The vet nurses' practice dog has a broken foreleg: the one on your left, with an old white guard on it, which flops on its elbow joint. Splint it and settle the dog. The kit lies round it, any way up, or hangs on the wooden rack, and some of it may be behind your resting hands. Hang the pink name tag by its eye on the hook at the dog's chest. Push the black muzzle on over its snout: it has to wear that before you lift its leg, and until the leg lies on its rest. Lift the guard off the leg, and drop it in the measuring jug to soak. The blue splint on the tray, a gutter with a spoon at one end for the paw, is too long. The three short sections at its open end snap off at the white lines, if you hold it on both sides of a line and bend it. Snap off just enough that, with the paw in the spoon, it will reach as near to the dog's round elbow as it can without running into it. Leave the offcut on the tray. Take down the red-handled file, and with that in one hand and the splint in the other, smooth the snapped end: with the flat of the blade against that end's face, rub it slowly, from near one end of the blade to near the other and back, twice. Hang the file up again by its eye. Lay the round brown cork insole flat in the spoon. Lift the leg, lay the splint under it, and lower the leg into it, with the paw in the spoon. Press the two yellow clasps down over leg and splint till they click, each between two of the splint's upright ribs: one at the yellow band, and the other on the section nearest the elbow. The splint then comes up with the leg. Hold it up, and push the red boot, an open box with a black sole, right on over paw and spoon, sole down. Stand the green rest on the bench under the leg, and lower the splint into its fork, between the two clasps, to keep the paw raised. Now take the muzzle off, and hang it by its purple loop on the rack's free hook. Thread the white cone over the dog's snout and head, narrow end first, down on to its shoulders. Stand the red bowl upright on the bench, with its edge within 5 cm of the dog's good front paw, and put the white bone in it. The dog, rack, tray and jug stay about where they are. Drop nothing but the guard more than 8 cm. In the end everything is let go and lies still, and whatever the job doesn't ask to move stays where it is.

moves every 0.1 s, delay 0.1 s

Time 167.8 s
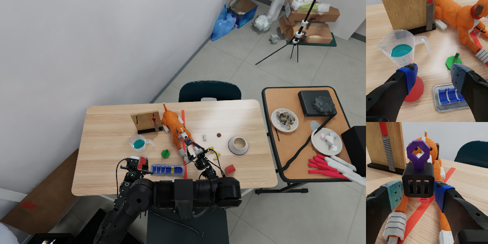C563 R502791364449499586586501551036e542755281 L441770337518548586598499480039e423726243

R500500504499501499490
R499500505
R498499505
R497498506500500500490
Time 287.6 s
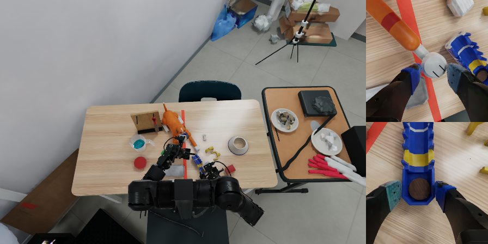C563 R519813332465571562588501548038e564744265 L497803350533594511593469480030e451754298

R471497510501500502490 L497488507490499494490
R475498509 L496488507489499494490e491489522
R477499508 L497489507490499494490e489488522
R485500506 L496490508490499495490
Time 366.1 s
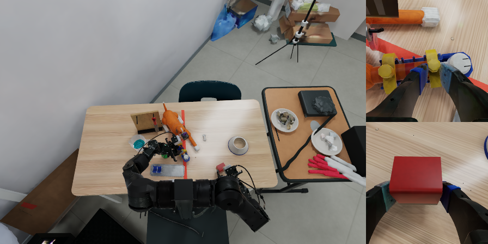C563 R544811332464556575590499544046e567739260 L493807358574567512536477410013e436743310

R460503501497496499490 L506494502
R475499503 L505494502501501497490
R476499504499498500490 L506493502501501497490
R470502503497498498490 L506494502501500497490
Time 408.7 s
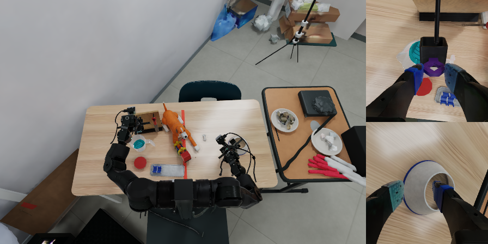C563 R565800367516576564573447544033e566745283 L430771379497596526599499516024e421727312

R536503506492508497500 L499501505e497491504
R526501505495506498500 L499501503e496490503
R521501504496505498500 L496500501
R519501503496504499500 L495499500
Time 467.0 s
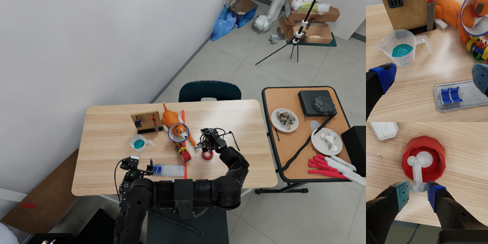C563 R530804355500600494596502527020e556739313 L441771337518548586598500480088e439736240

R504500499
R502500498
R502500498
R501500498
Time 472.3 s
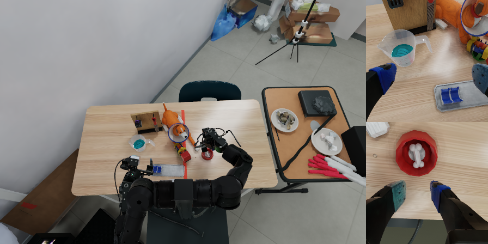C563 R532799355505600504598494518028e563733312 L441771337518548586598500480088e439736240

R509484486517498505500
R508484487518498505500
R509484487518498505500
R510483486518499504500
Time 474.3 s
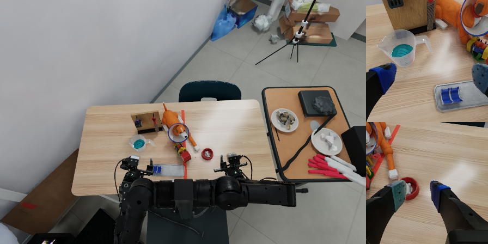C563 R547770340481545588598501521028e588704279 L441771337518548586598500480088e439736240

R501503497
R501503498
R500502499
hold
hold
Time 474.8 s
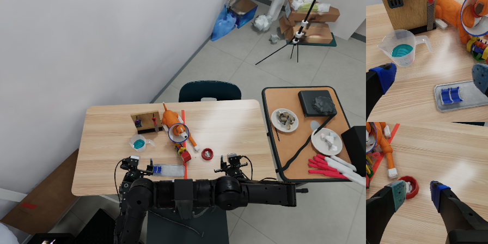C563 R548770340481545587598500521028e588704279 L441771337518548586598500480088e439736240

hold
hold
hold
hold
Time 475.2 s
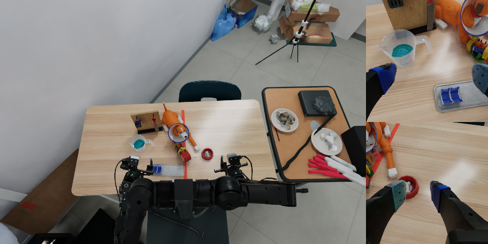C563 R548770340481545587598500521028e588704279 L441771337518548586598500480088e439736240

hold
hold
hold
hold
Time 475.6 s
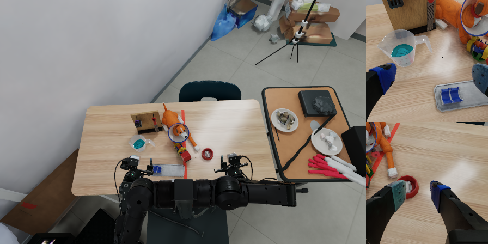C563 R548771340481545587598500521028e588704279 L441771337518548586598500480088e439736240

hold
hold
hold
hold
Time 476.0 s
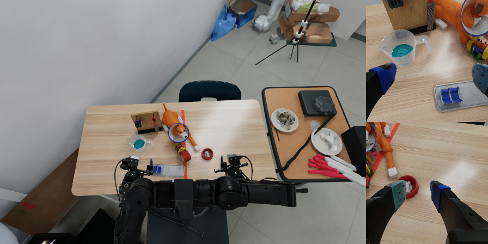C563 R548771340481545587598500521028e588704279 L441771337518548586598500480088e439736240

done
